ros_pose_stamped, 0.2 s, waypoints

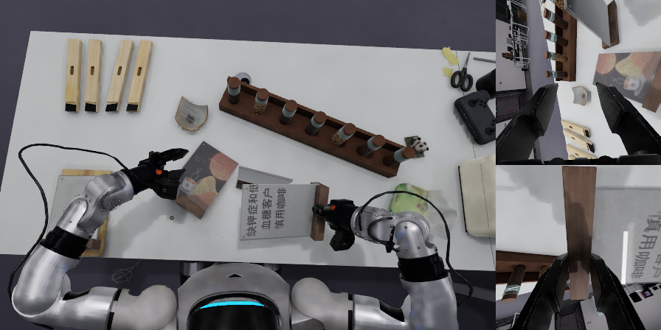R 187 -201 186, 22 27 -94, -4 96 27, 24. L 297 113 207, 44 -66 -61, -65 24 -72, 51. Camera 155 2 849, 20 -5 -98, -2 -100 5
right_pose: {position: {x: 0.1868, y: -0.2007, z: 0.1862}, orientation: {x: -0.007, y: 0.984, z: 0.137, w: 0.111}}
right_gripper: {position: 0.0239}
left_pose: {position: {x: 0.2969, y: 0.1125, z: 0.2071}, orientation: {x: -0.433, y: 0.786, z: -0.439, w: 0.036}}
left_gripper: {position: 0.0506}

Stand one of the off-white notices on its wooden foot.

right_pose: {position: {x: 0.2082, y: -0.1791, z: 0.2290}, orientation: {x: -0.017, y: 0.960, z: 0.209, w: 0.184}}
right_gripper: {position: 0.0000}
left_pose: {position: {x: 0.3042, y: 0.1330, z: 0.2402}, orientation: {x: -0.493, y: 0.733, z: -0.468, w: -0.032}}
